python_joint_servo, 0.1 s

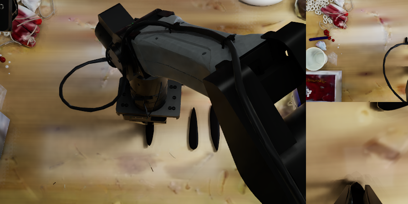R joints 37 110 69 -50 0 40, 266 19 22, -1 0 -100, -5 -100 0, 14. L joints 12 77 99 -84 5 12, 276 225 321, 49 1 -87, -1 -100 -2, 98. Camera -17 0 693, 43 2 -90, 2 -100 -1
right.servo_j([0.641, 1.917, 1.212, -0.876, -0.003, 0.694])
right.gripper.move(0.014)
left.servo_j([0.210, 1.339, 1.727, -1.460, 0.094, 0.211])
left.gripper.move(0.098)

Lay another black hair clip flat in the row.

right.servo_j([0.643, 1.906, 1.192, -0.868, -0.015, 0.696])
right.gripper.move(0.009)
